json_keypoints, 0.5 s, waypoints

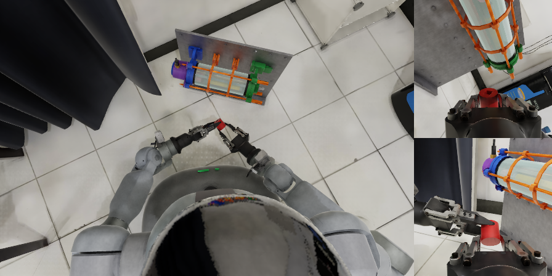R 356 -52 244, 72 58 -37, 64 -77 5, 34. L 369 -33 251, 44 -90 -6, -34 -23 91, 34. Camera 123 19 1268, 18 -1 -98, -6 -100 0
{"right": {"points": [268.7, -121.4, 288.6, 338.4, -31.0, 242.8, 372.9, -72.4, 245.4]}, "left": {"points": [316.7, 74.1, 258.2, 360.2, -39.6, 275.3, 378.6, -27.2, 226.1]}}

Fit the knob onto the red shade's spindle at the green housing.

{"right": {"points": [269.7, -121.3, 289.7, 350.3, -44.0, 244.6, 363.1, -59.4, 245.6]}, "left": {"points": [317.0, 74.4, 258.4, 357.9, -41.1, 282.4, 381.6, -25.2, 219.6]}}
